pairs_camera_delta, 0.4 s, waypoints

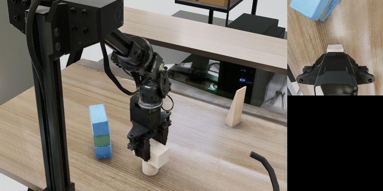R 12 94 710, 1 86 52, 69 -38 62, 30. Camera 502, 0 -85 -52

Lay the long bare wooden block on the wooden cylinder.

rotation rx=-0.1 ry=+0.0 rz=+0.0 grip=+22
